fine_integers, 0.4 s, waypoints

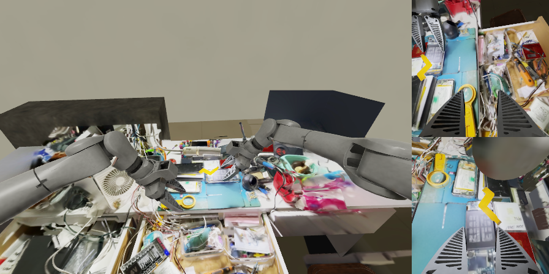R 655 -59 58, 16 51 -85, 98 1 20, 65. L 460 128 110, 13 -48 -87, -99 0 -15, 70. Base. Camera 50 25 666, 84 1 -54, 0 -100 -1
65483,-5943,5761,-19186,-20506,-7343,6496,45958,12781,10959,19486,-20292,6624,7045,0,0,0

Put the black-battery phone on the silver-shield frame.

66135,-6090,5183,-19160,-20549,-7342,5452,45972,12783,10944,19497,-20284,6616,7003,-1,0,1
